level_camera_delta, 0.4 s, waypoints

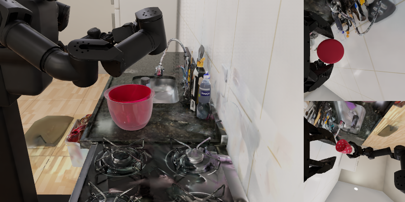R -43 223 1249, -12 23 97, -25 -95 19, 41. L -47 289 1456, 79 -19 -58, -34 -93 -16, 84. Camera 747, 0 41 91, 100 0 0

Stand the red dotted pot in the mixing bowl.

R501500499501499498499 L480450430479513484459
